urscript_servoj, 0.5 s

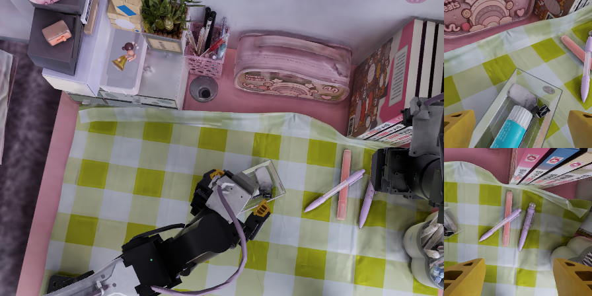R joints -2 79 87 -81 -2 -7, 277 -232 238, 30 3 -95, 9 -100 0, 52. L joints -55 66 21 11 -18 -18, 228 -4 97, 71 -47 -52, -51 -86 9, 72. Camera 106 16 955, 22 3 -97, 14 -99 0
servoj([-0.0330, 1.3807, 1.5192, -1.4069, -0.0358, -0.1181]) # right
rq_move(115) # right
servoj([-0.9625, 1.1466, 0.3631, 0.1999, -0.3105, -0.3102]) # left
rq_move(59) # left

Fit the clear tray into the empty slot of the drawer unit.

rq_move(111) # right
servoj([-0.6688, 0.9770, 0.1392, 0.3599, 0.2512, 0.1939]) # left
rq_move(10) # left
